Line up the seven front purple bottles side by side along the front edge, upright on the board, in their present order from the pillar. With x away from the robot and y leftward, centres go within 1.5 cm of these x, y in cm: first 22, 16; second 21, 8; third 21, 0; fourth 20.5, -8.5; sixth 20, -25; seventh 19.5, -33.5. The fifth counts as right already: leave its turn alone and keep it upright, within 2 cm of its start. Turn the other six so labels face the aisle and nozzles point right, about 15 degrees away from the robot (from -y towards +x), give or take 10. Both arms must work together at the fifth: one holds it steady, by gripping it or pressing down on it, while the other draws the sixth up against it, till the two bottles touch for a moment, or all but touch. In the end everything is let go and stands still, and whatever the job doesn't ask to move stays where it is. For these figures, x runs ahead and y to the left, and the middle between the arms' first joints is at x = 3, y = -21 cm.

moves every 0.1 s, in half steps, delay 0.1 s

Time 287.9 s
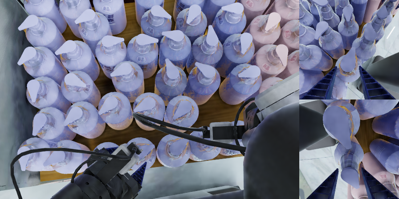C578 R558700274501600500499500600053e610612297 L491696262551570551570500429051e426616178

R535474511500514500500 L463460475505504495500
R537472511500516500500 L455464473505504495500
R529470520500520500500 L447472472505504497500
R525466526500526500500 L443480474503504496500
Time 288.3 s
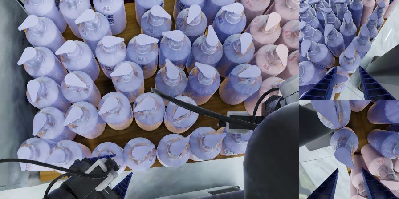C578 R565694277501600500510500600053e619605295 L483688257555565552568500427051e415596184

R510474532500524500500 L441496477
R500484526500520500500 L446508484
R497490524500518500500 L455510488
R500494516500510500500 L471506492
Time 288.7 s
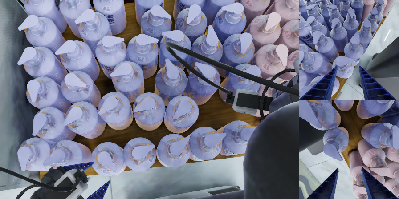C578 R566689282500600499525500597053e622600294 L472687253557564551567500425051e409581198

R502498516500510500500 L488514502500496502500
R502498514500510498500e505506497 L497520510
R502498514500510498500e503506496 L498516512498496500500
R501502506498508500500 L499514510
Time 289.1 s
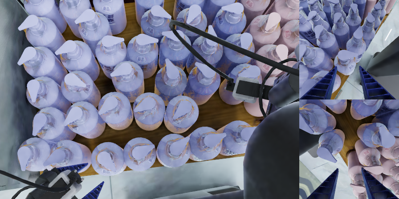C578 R566688286500600500532500595053e623599293 L470690253556565552568500427051e409582198

R503502507498506500500 L501510510500498502500
R503502507498506500500 L499510510
R503502507 L501506510500498500500
R503500507500506500500 L499508508
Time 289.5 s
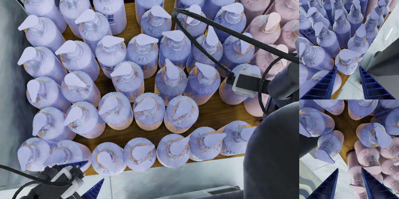C578 R566688287500600500535500594053e623599293 L469692254554566552568501427051e409585197

R503500507500506500500 L499508508498496500500
R502502502 L499506506
L501500506
L501498504
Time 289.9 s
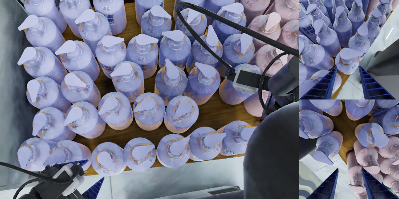C578 R566687289500600500538500593053e623599293 L469694255553567551569500428051e410588196

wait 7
L509510509500500502500
L516522518497498504500
L519524523499498504500
L519522523499498504500
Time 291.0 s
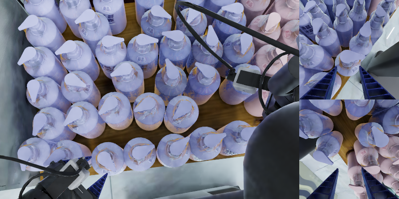C578 R566687288500600500538500593053e623599293 L470697257552569551571500429051e410592193

L512512514
L510508514
L510514514500500502500
L508514511
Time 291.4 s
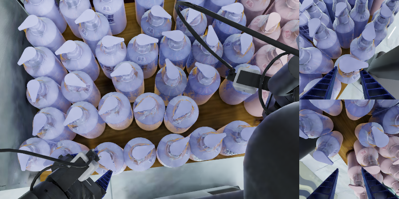C578 R566687288500600500538500593053e623599293 L474700261550570551572500430051e413600189

L507510509500500502500
L503506505500500502460
L500500502500500502460
L500498502500500500463
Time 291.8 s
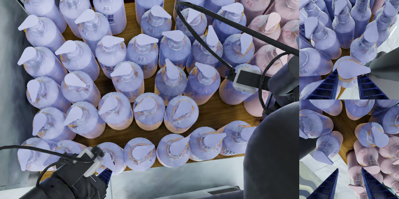C578 R566687288500600500538500593053e623599293 L475702262549571551572500431036e414604188

L500500502502500500467
L500500500502500500467
L500498500500502500467
L500488502
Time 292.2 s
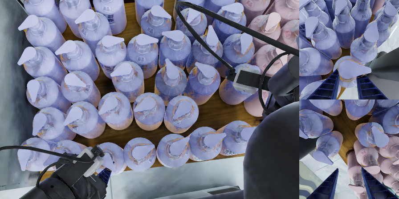C578 R566687288500600500538500593053e623599293 L475702262549571551572500431034e414604188

L502476502
L503478505
L505488507
L503494505
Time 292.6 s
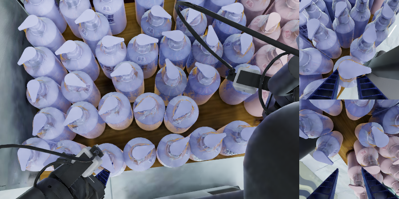C578 R566687288500600500538500593053e623599293 L474700261549572550572500430034e414602188

L503494505
L503494507
L503492507
L503492507
L505492507
L505494507
L503494507
L503494507
L503494507
L499494508504486499490
L493494509504470501490
L493494507502466498490
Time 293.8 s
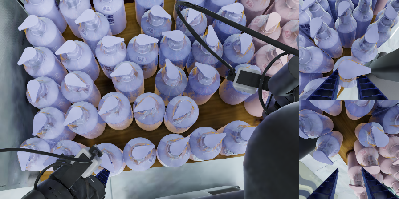C578 R566687288500600500538500593053e623599293 L474700262545572554577500436034e418604182

L493492509502466498490
L495492509502466500490
L497490510502466500490
L499490510504468499490
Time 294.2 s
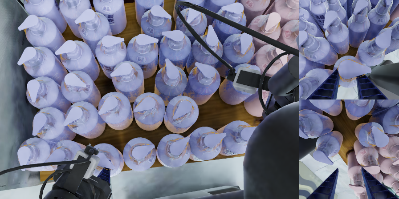C578 R566687288500600500538500593053e623599293 L472700262529572563591500458034e436612166

L499492510504468499490
L501494510502466500490
L505492511502466498490
L505498509504482499490
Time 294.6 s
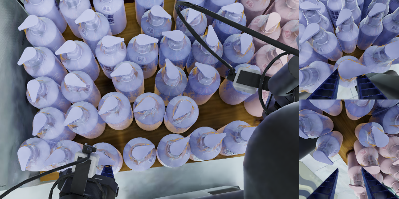C578 R566687288500600500538500593053e623599293 L471700263513572568598501481034e457618157

L503506507
L501510506
L503506508
L503502508502500500519
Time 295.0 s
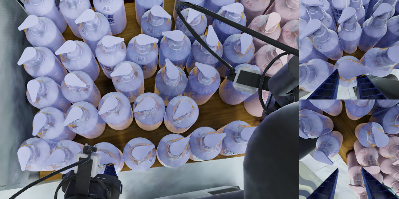C578 R566687288500600500538500593053e623599293 L471702263509572569599500486034e464620157

L501502504502500500519
L502500502500500500515
hold
hold
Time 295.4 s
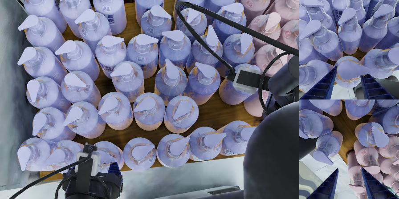C578 R566687288500600500538500593053e623599293 L471702264509571570599500487051e464621157

hold
hold
L502500500502514500500
L502500498502526500500
L498502498500528502500
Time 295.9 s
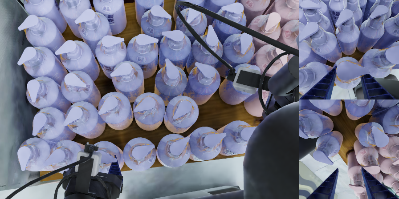C578 R566687288500600500538500593053e623599293 L472702264512570570599500483051e461620157

L498500500500528502500
L498500500500528502500
L496500499500528502500
L498500500500518500460
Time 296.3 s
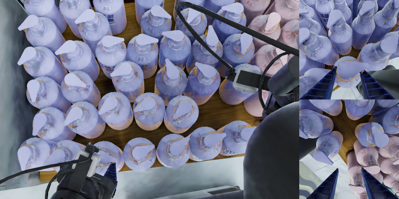C578 R566687288500600500538500593053e623599293 L472702263527571565592500461051e440616164

L500502498500506500460
L500502498500500500463
L500502498500500500468
L500502498500500500468
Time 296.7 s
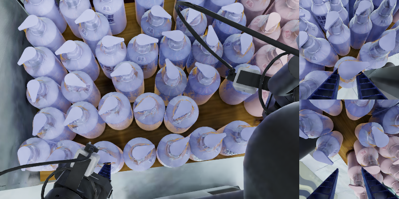C578 R566687288500600500538500593053e623599293 L472702264531571564590500456033e434614167

L500502498500500500468
L500490498
L500478498
L500480502
L501486508
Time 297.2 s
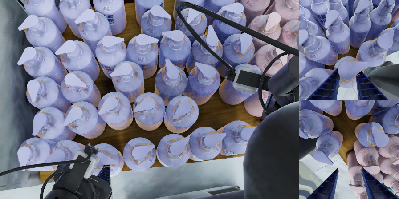C578 R566687288500600500538500593053e623599293 L472700262530572563590500456033e434612166

L501494504
L501494504
L501494504
L501492506
L503492507
L501494504
L501496504
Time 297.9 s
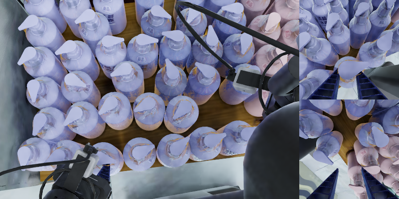C578 R566687288500600500538500593053e623599293 L472700263530571563590500456033e434612166

L501496504
L501496504502486500490
L499496506502472500490
L501494504500466498490
L499494506502466498490
L501494504502464498490
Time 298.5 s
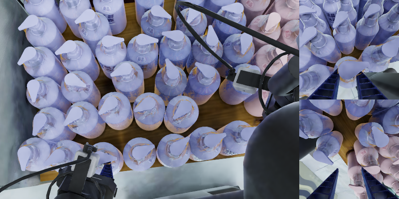C578 R566687288500600500538500593053e623599293 L471700263517571568597501475033e452617159

L502496502500464498490
L503496505500466498490
L501494506502466500490
L501494504502466498490
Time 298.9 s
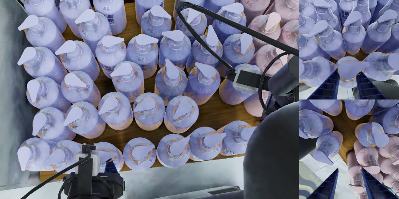C578 R566687288500600500538500592053e623599293 L471700263501571570600501497033e474620156

Re498500502 L502494502502480498490e540496504
Re498500502 L503494505e486498496
L503494507502488500490
L503498508502488500490
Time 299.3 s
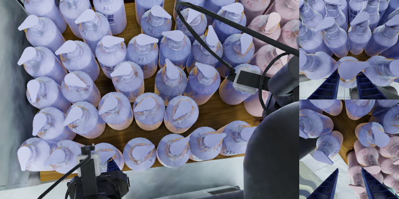C578 R566688288500600500538500593053e623599293 L471700263489571569599501514033e486620156

L503506505
L500508502e474508498
L499502506e468506495
L503502507
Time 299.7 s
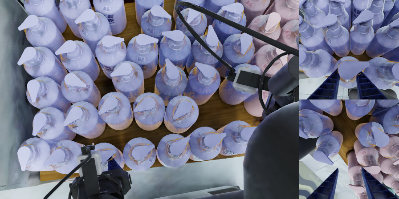C578 R566688288500600500538500593053e623599293 L470701263486571569598501519033e489621157

L503506507
L501506504
L502504500500500500520e482504499
L500504498500500500520e482502497
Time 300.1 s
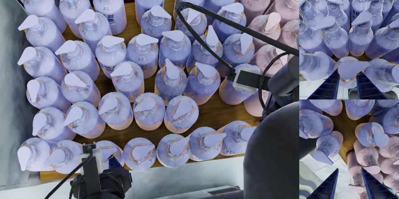C578 R566688288500600500538500593053e623599293 L471702264487570570598501518034e487622157

L502504498500502500516
L502504498
L502504498
L500504498
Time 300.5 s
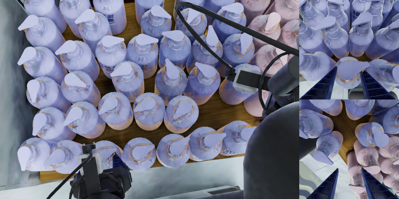C578 R566688288500600500538500593053e623599293 L471702264487570570598501518051e485622157

L501504496
L501504496
L501504496
L501504496
L501504496
L500504498
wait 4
L503494482
L505488464502502500500
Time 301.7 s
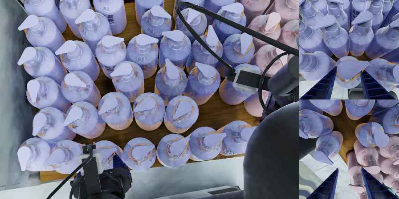C578 R566688288500600500538500593053e623599293 L471702264487570570598500518051e485622157

L501486452502500500500
L495486449
L475486452500488500500
L458484456498480500500
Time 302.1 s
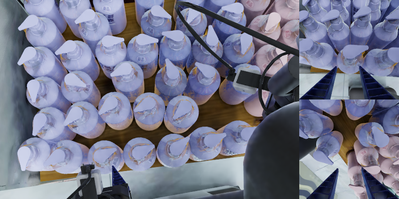C578 R566688288500600500538500593053e623599293 L470699254486569571598500519051e486611153

L451488477500476500500e518482499
L452494499502476500500
L460498508500482502500
L479496507500490500500
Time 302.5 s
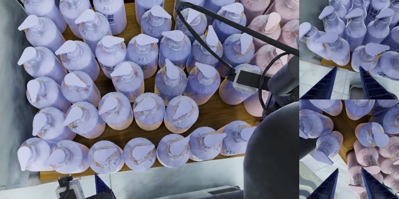C578 R566688288500600500538500593053e623599293 L462698250476570568594500533051e490607152

L484498510502492500500
L482502514504490501500
L482504514504490501500
L487504508502492500500e490516503
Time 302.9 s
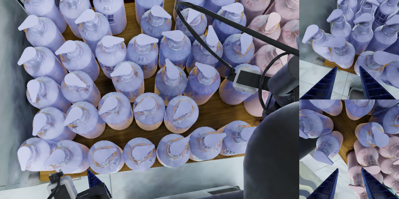C578 R566688288500600500538500593053e623599293 L457698252470569566591500541051e492611154

L489502508500494502500e482514499
L495502509500498500500
L495500509502496500500
L491500507502494500500
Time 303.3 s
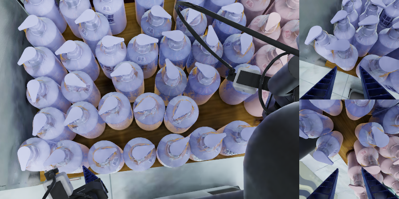C578 R566688288500600500538500593053e623599293 L454699254467568565589500545051e490614155

L491502507e488510502
L495502503e484506498
hold
hold
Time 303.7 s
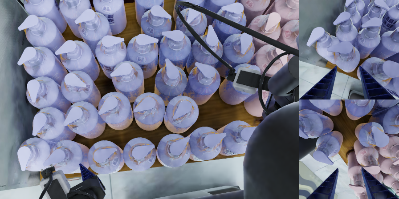C578 R566688288500600500538500593053e623599293 L453699255465568565588500547051e490615155

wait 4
L492502513502492502500
Re498500502 L492504513502492502500e501520508
L489506521502492500500e490528511
Re498500502 L492504513e487520506
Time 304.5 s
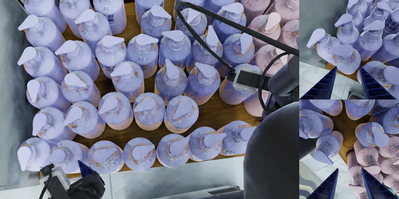C578 R566688288500600500538500593053e623599293 L452699257462567564586501551051e490618156

L487504518504492501500
Re500502500 L490504511502494500500e491518507
L486506516502492502500
L490504513
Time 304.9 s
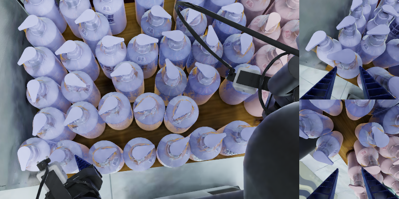C578 R566688288500600500538500593053e623598293 L449700260459566563584500555051e489623158

L490504515502492500500e480522509
L486506516502492502500e472526510
L493506521504494503500
L494506513
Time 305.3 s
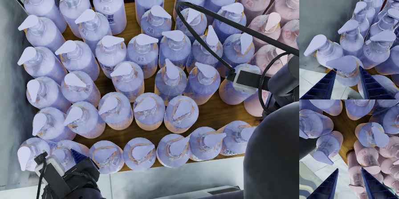C578 R566688288500600500538500592053e623599293 L447701263455564562581501559051e486627160

L497502506500498500460e479510503
L498500500500498500460e476504499
L502500502500500500463
L500500502500500500467
